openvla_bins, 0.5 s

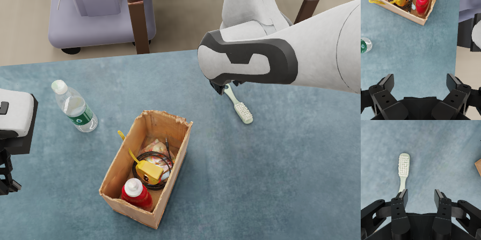R 131 -96 858, 1 47 88, -84 48 -25, 45. L -302 82 592, -1 51 86, 8 86 -51, 85. Camera 866, 0 -48 -88

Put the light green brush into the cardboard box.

150 126 170 128 133 141 135 128 128 128 128 128 128 255
